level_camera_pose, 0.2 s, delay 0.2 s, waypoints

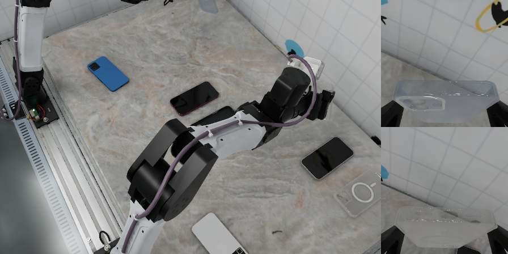R 309 639 509, 72 32 61, 69 -32 -65, 77. L 23 646 945, 72 32 62, 70 -33 -64, 75. Camera 832, 0 85 53, 100 0 0
R577660377572532561569468435077 L506661486572532562570467436075

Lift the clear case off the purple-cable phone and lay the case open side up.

R585657387582497557557495418074 L517656493581496558557491419073
